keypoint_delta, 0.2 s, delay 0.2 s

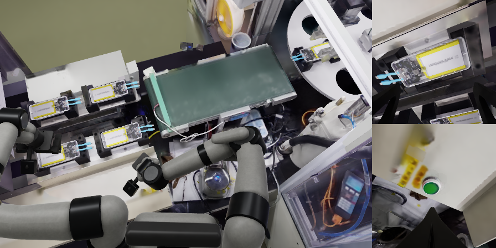R -98 1145 309, 11 98 14, -75 -1 66, 0. L -455 1031 353, 0 100 -1, -100 0 3, 89. Camera 1336, 2 92 40, 100 -2 0

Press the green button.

R501508500501500497501500498 L500500500495499500504499500
